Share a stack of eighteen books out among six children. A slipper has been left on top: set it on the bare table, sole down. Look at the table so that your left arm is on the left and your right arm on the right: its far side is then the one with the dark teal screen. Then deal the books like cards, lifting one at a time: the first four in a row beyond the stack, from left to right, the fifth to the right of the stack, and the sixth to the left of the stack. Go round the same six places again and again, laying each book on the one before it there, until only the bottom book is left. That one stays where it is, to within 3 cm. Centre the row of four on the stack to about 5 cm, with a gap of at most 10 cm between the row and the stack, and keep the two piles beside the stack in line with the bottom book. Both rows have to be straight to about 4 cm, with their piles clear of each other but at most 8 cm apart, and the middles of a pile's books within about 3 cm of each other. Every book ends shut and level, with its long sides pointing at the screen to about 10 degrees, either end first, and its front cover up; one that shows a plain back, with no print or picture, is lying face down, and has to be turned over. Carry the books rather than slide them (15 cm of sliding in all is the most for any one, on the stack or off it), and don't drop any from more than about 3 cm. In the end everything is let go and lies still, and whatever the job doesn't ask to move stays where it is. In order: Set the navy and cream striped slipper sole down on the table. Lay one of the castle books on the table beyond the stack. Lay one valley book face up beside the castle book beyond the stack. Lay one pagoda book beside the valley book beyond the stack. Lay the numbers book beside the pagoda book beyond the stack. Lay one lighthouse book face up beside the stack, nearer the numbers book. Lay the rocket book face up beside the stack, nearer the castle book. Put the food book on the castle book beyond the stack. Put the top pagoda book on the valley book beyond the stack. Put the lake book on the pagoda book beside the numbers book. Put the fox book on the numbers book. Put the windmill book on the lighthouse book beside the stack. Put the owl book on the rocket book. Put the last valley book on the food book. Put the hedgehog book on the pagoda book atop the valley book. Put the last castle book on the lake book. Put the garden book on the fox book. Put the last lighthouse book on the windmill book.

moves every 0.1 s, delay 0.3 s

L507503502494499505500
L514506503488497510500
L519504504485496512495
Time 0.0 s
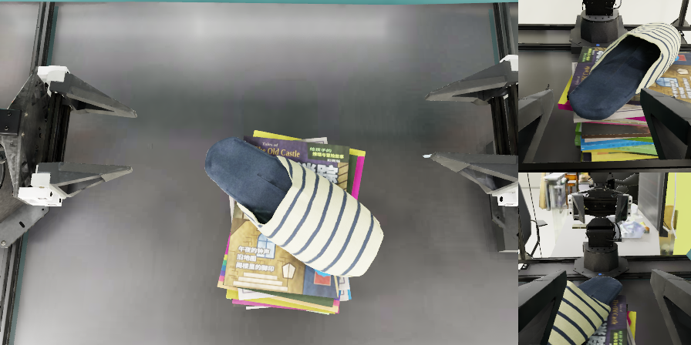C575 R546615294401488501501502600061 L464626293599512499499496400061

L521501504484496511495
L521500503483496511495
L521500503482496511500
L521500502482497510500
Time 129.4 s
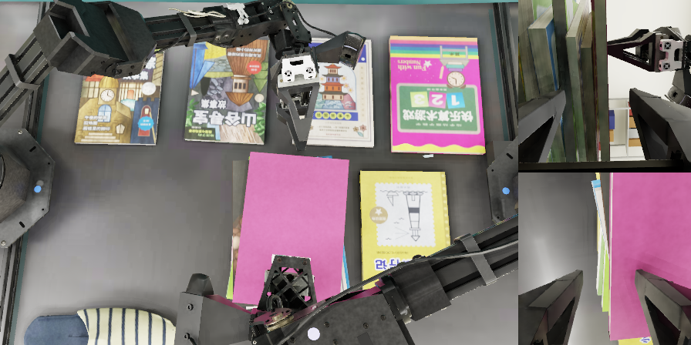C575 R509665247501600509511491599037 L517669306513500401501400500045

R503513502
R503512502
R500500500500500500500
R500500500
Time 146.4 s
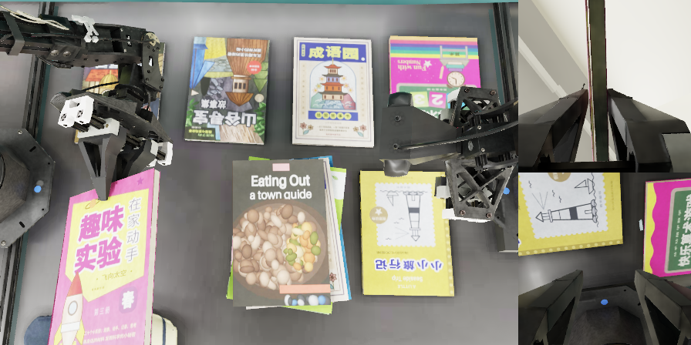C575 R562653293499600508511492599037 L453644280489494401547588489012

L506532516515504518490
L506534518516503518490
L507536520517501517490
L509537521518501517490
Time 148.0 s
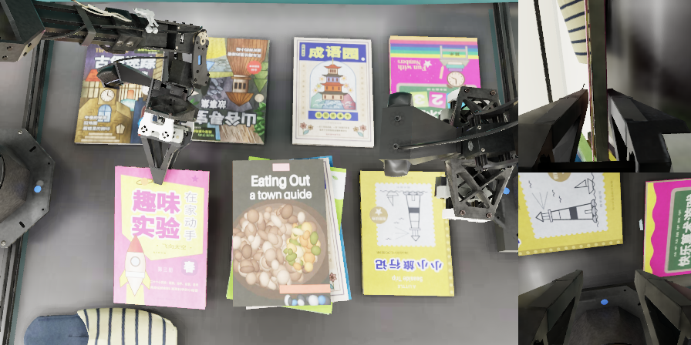C575 R562653293499600508511492599037 L460677294475537411504593538012

L498507502500500503490
L498504502500500503490
L498503502499500503490
L497502502499500503490
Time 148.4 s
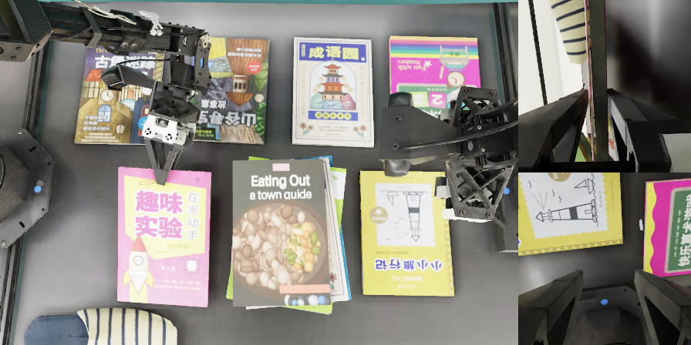C575 R562653293499600508511492599037 L460680294475538411503592539012

L498502502
L497502501499500503490
L498500501
L498500501
hold
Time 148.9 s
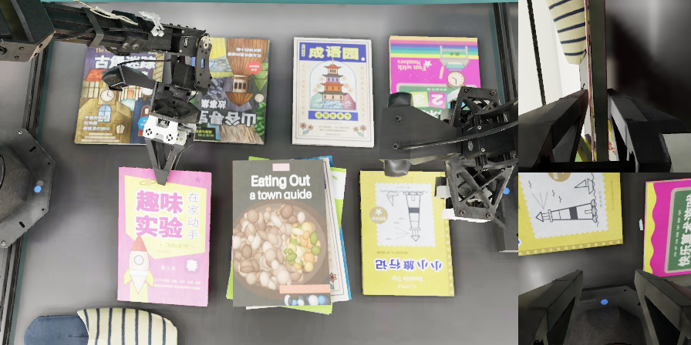C575 R562653293499600508511492599037 L460681295475538411502592539012

hold
hold
hold
hold
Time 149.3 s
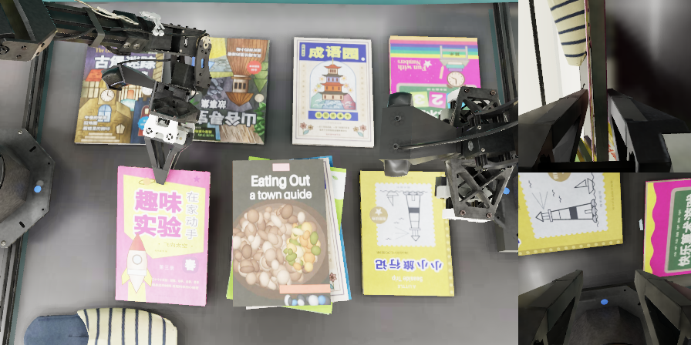C575 R562653293499600508511492599037 L460681295474537411501592538012

hold
R499501499505497500500 L499504501500497499490
R499501498509493500500 L498507502500495498490
R499503495512490499500 L497511502503496496514
R499504496512490499500 L497514500506498496500
R498505496512491500500 L497515499509500495514
R497505497512491502500 L498514499510501494505
R496506497513490502500 L497514498510502493516
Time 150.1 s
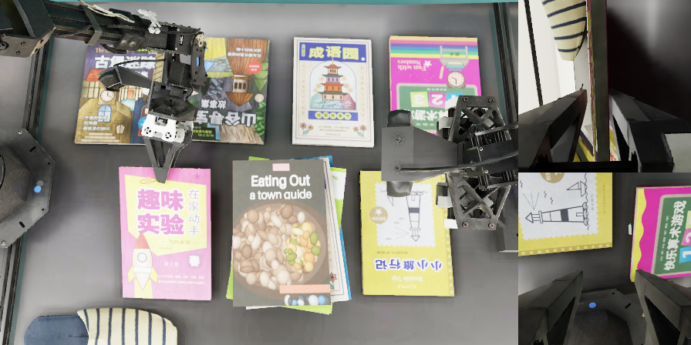C575 R561653292497598517503483598037 L460684296479539411501592540019

R494506497513490503500 L497514498510502494514
R494507496513491503500 L497513499511502494522
R494507496512491503500 L497513499511503494515
R494508496512490503500 L498508508509502494512
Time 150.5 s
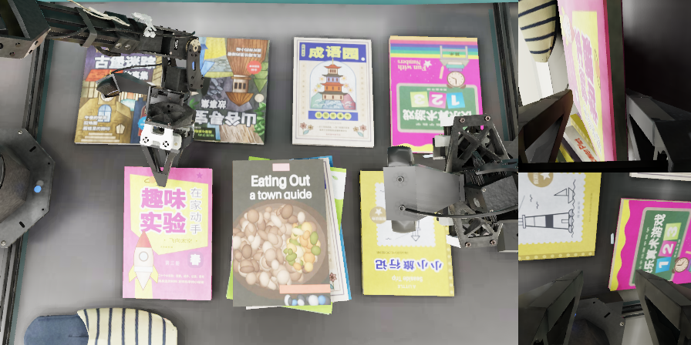C575 R560655291493595531492469595037 L460689296482549415506587549038

R494508496513490504500 L498503517506502496505
R494508496513491504500 L499498528503501497500
R494508496513491504500 L500496536502500498500
R494507496513491504500 L501484527502502498500
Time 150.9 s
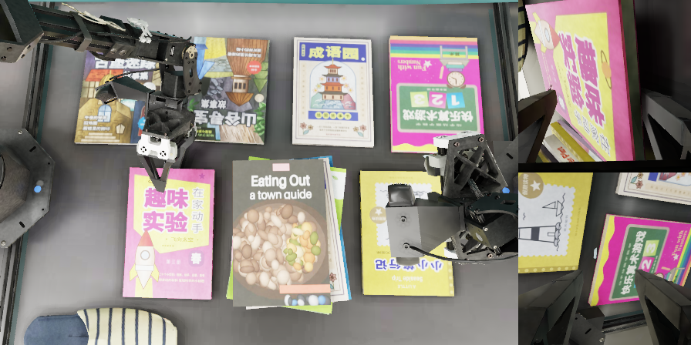C575 R558657289485589543483455588037 L459693298483558421511581557059

R494507497513491505500 L502474517503504498500
R494507496513491505500 L504471505506507496500
R494508496513491505500 L506472499509511493500
R494508497513491505504 L509477492511514491500
